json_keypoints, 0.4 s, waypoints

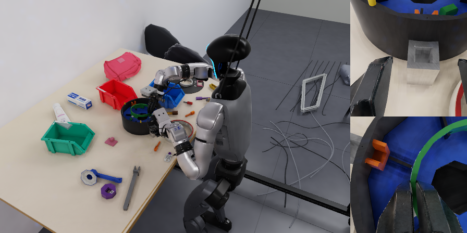R 333 32 81, 4 60 -80, 100 -8 -1, 4. L 261 87 65, 79 -36 -49, -41 -91 1, 49. Camera -285 827 881, 40 -66 -64, -85 -52 0
{"right": {"points": [327.6, -39.8, 177.5, 321.0, 33.0, 81.6, 344.6, 31.0, 81.4]}, "left": {"points": [166.2, 130.0, 124.0, 247.3, 55.4, 65.3, 275.6, 118.7, 64.9]}}

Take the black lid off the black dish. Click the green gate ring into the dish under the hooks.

{"right": {"points": [328.0, -39.3, 179.4, 324.4, 33.1, 83.3, 344.4, 31.4, 83.3]}, "left": {"points": [165.6, 130.2, 123.4, 247.0, 55.9, 64.3, 275.3, 120.0, 64.2]}}
